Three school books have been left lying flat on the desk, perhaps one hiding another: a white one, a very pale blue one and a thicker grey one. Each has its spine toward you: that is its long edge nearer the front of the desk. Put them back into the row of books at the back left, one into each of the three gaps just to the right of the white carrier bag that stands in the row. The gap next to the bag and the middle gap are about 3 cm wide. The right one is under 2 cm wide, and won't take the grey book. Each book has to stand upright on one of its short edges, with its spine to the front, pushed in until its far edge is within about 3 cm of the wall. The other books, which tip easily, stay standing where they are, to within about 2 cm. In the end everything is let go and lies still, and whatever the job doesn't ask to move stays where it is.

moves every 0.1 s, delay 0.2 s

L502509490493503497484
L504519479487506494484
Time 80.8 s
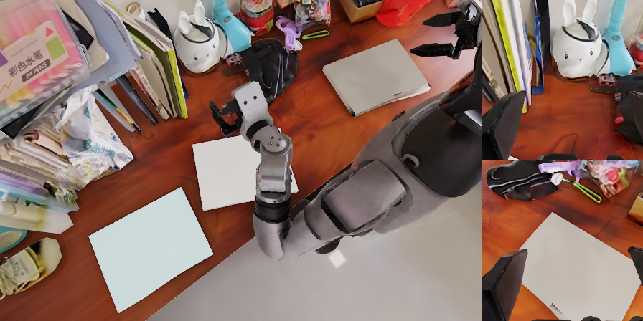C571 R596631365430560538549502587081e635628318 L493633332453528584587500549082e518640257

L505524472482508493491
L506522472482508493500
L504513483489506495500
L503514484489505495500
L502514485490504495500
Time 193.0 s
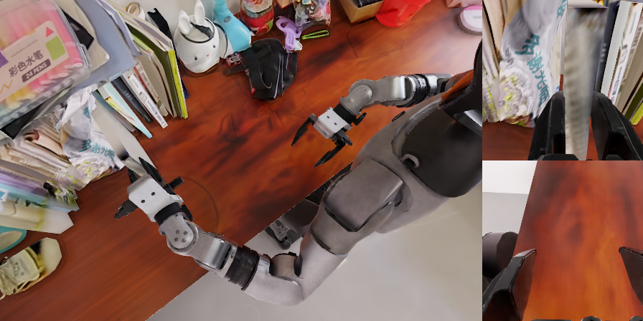C571 R536661306440559446433500574067e607637337 L448632294440508580580497560019e519631241

L481502522
L478503526
L476504530
L475504532498501501490
L476506530
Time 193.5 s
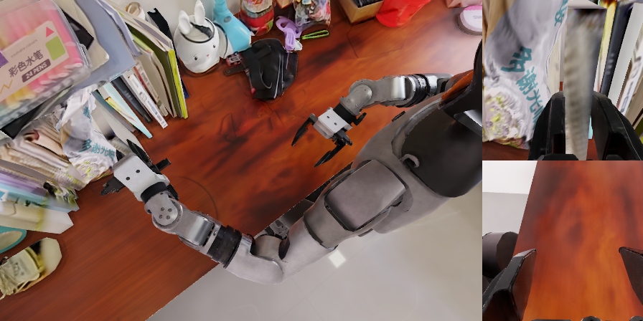C571 R536661306440559446433500574067e607637337 L441632303440508580580496560019e511631249

L479507526497501501490
L484506520497501500490
L488507517497500500490
L490507515
L492507514
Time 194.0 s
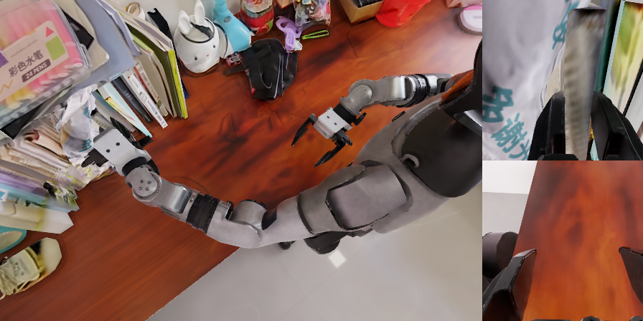C571 R536661306440559446433500574067e607637337 L431632315441507580580497560019e503627263

L493508512
L495508509
L496509509
L497510508497501499490
L497511509497500499490
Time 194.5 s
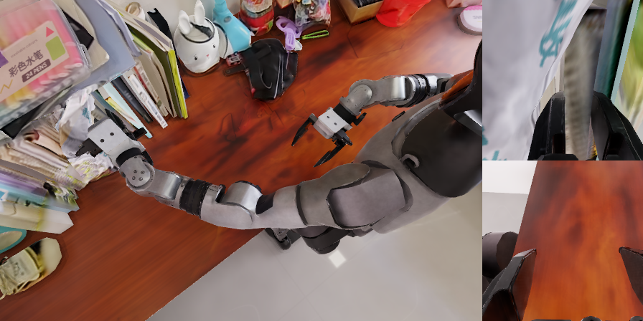C571 R536661306440559446433500574067e607637337 L428632319441506580581498559019e500624271

L498512509497501499490
L499512507497501499490
L501512505496501498490
L502510504496501498490
L502509504496501498490
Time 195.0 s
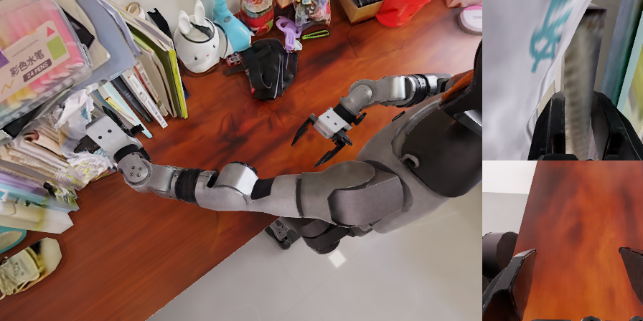C571 R536661306440559446433500574067e607637337 L426633321440504580580498560019e498618277

L502509504496501498490
L502509504496501498490
L501508504497501498490
L501508503497501497490
L502507503498501498490
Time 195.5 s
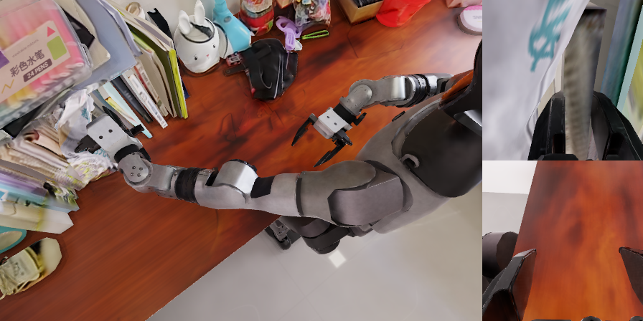C571 R536661306440559446433500574067e607637337 L426633321440504580580499560019e498618277

L502507503498501498490
L502506503498501498490
L502507503498502498490
L502507503498502498490
L502506503498502498490
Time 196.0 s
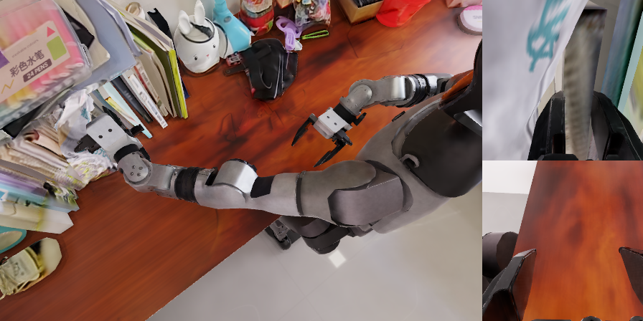C571 R536661306440559446433500574067e607637337 L426633321440505580580499560019e498617278

L502506503498501498490
L502507503498501498490
L502506503
L502503501499501499514
L501500498500500500505
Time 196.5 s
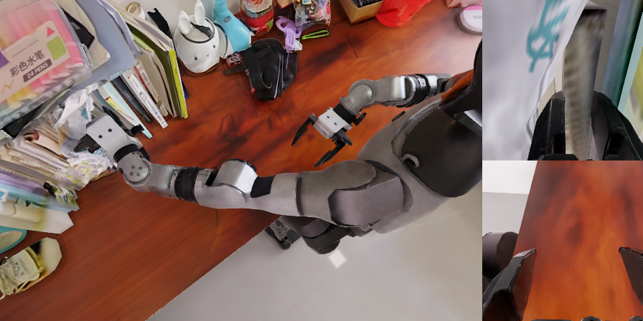C571 R536661306440559446433500574067e607637337 L426633321440505580580499560019e498618277

L503500496
L504500494
L508498488
L511494484
L517490477
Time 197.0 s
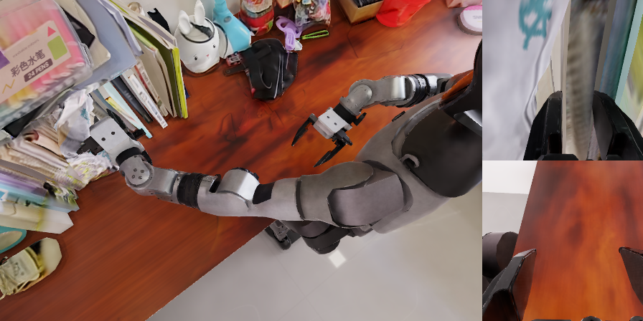C571 R536661306440559446433500574067e607637337 L428635320441507580581501559022e499622273

L521487472503500500500
L520485475503501501500
L521482476504501501500
L522484473504501501500
L523486471503500501500
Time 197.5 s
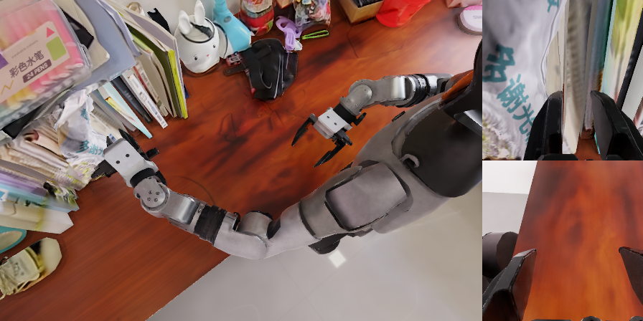C571 R536661306440559446433500574067e607637337 L435636309440509579580500560022e507630257

L518486478503500502500
L515487482503500501500
L512489483
L511491483
L509492485
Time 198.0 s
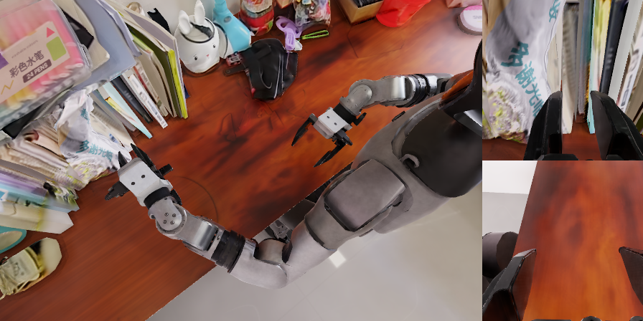C571 R536661306440559446433500574067e607637337 L444632299440507580580500560022e514631246

L508494487
L506495488
L505496488
L505496488
L506497488
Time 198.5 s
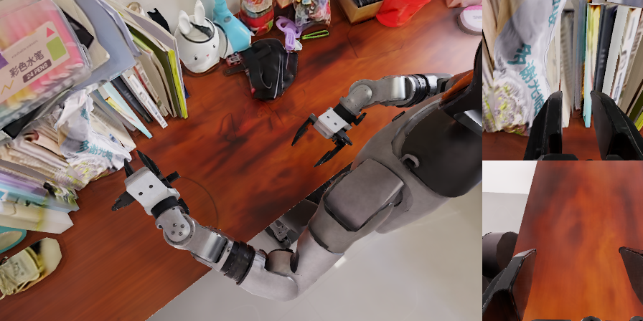C571 R536661306440559446433500574067e607637337 L447630296441507580580500559022e518631242

L505497490
L502498492
L500499493
L500500493
L500500493
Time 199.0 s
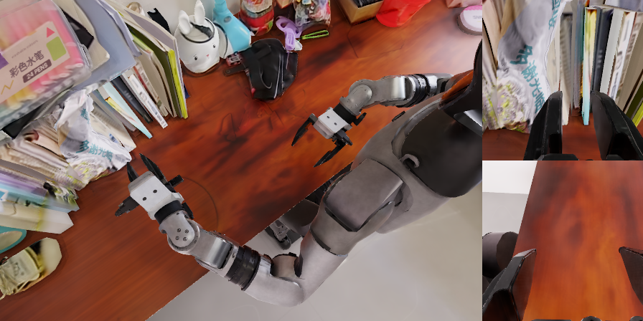C571 R536661306440559446433500574067e607637337 L449629294441506580580500560022e520631240

L500500493
L500500496
L500500498
hold
hold
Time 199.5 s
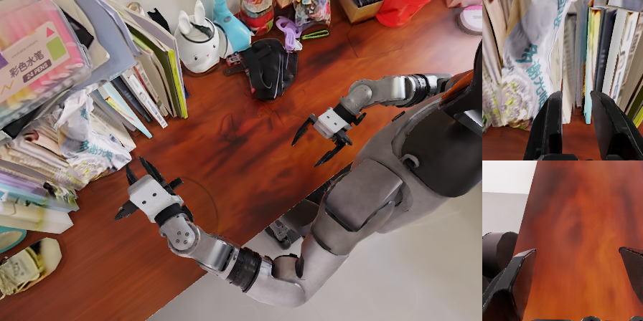C571 R536661306440559446433500574067e607637337 L449629292439506579579499561022e520631239

hold
hold
hold
hold
hold
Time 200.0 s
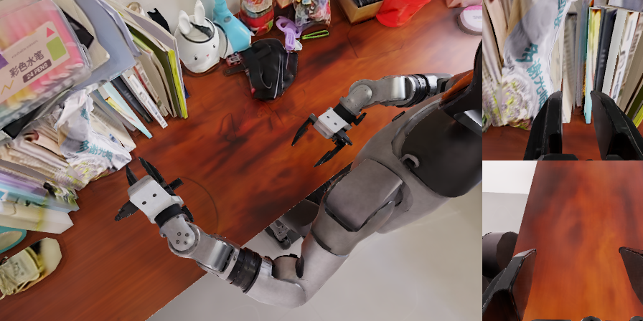C571 R536661306440559446433500574067e607637337 L449629292439506579579499561022e520631239

hold
hold
hold
hold
hold
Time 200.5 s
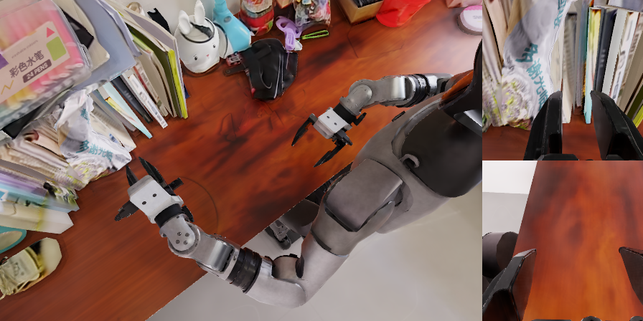C571 R536661306440559446433500574067e607637337 L449629292439506579579499561022e520631239

hold
hold
hold
hold
hold
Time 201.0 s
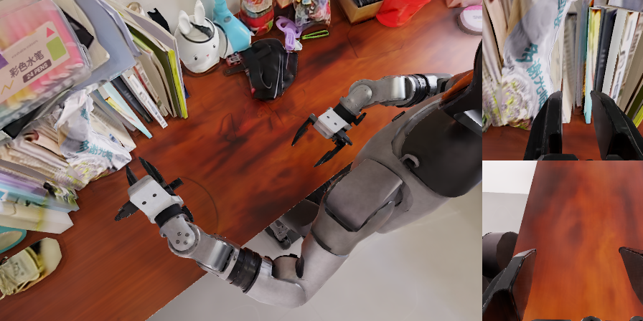C571 R536661306440559446433500574067e607637337 L449629292439506579579499561022e520631239

done
